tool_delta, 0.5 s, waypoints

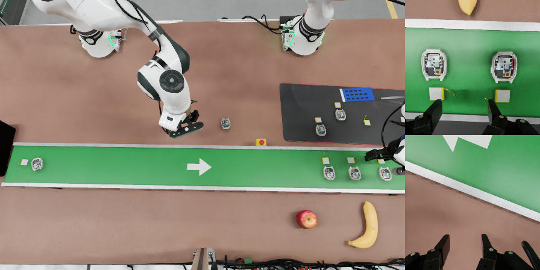R -94 930 365, -1 100 -1, -93 -1 -36, 49. L 654 920 227, 0 100 2, -100 0 -2, 67. Camera 1055, -1 94 33, 100 2 0

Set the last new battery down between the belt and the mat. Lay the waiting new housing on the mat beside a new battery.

R468589493501499482501 L464575501500502500499
